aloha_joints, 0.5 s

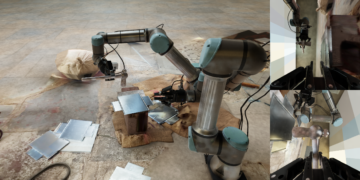R joints 90 -44 48 -4 -25 -98, 588 3 331, -41 91 0, -12 -6 99, 22. L joints -12 -86 130 -44 -13 -270, 333 42 222, 100 2 0, 0 0 -100, 25. Camera 449 1071 908, 1 -85 -53, -100 -1 0
[-0.208, -1.494, 2.274, -0.774, -0.227, -4.719, 0.29, 1.562, -0.760, 0.836, -0.075, -0.431, -1.705, 0.25]

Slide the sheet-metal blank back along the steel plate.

[-0.182, -1.238, 2.100, -0.861, -0.398, -4.715, 0.29, 1.562, -0.760, 0.836, -0.075, -0.431, -1.705, 0.00]
